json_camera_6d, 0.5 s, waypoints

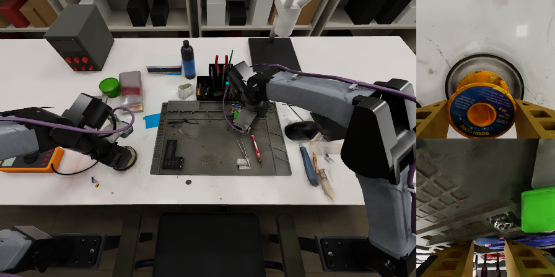R 176 -117 653, 26 2 96, -86 -45 24, 25. L -288 54 547, 7 31 95, 90 38 -20, 54. Camera 542, -1 -46 -89
{"right": {"position": [0.176, -0.117, 0.653], "rotation": [-0.438, 0.894, 0.100, -0.860, -0.448, 0.243], "gripper": 0.025}, "left": {"position": [-0.288, 0.054, 0.547], "rotation": [0.420, -0.870, 0.257, 0.905, 0.378, -0.196], "gripper": 0.054}}

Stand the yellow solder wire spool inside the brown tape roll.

{"right": {"position": [0.172, -0.112, 0.638], "rotation": [-0.433, 0.899, 0.070, -0.866, -0.436, 0.246], "gripper": 0.025}, "left": {"position": [-0.287, 0.061, 0.565], "rotation": [0.420, -0.866, 0.272, 0.905, 0.376, -0.200], "gripper": 0.067}}
